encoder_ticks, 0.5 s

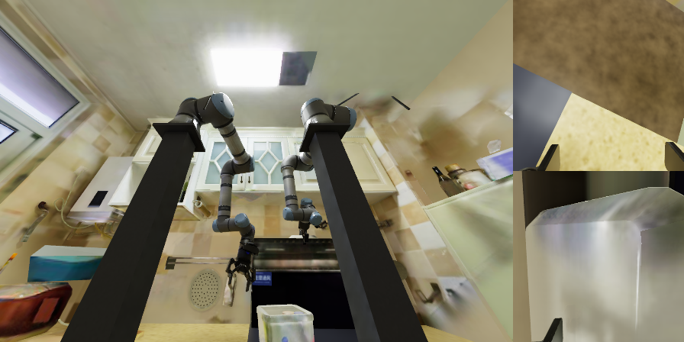R joints -80 -177 -93 49 83 96, 712 -353 479, 76 0 -65, -65 0 -76, 87. L joints -106 -185 -80 -31 90 137, 383 60 230, -41 12 -90, -40 87 29, 88. Camera -459 -25 305, 83 1 55, 0 -100 0
1135,38,990,2607,2989,3137,87,847,-56,1143,1701,3074,3602,88

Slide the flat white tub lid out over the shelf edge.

1135,28,1002,2604,2989,3137,88,847,-56,1143,1701,3074,3602,88
